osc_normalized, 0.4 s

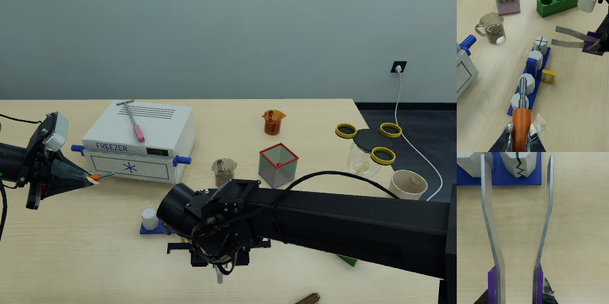R 299 43 72, 43 1 -90, 1 -100 0, 29. L 371 284 196, 25 -80 -55, -95 -30 0, 13. Camera -34 30 605, 76 0 -65, -1 -100 0

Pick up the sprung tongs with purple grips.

[-0.001, 0.015, -0.260, 0.001, -0.004, 0.011, 0.40, 0.000, 0.000, 0.000, 0.000, 0.000, 0.000, 1.00]
